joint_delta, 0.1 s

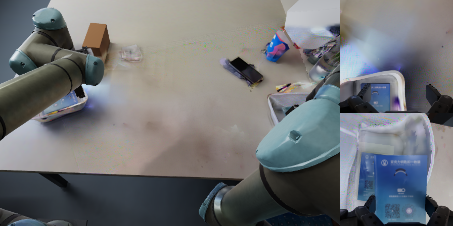R joints 48 -87 117 -120 -90 -53, 430 -516 133, 0 0 -100, -19 98 0, 79. L joints 76 -81 110 -119 -90 -130, 526 313 127, -1 0 -100, -89 -46 0, 87. Camera 5 -3 858, 51 -4 -86, 2 -100 6

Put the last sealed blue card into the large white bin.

R449571486442498511487 L500500500500500500501
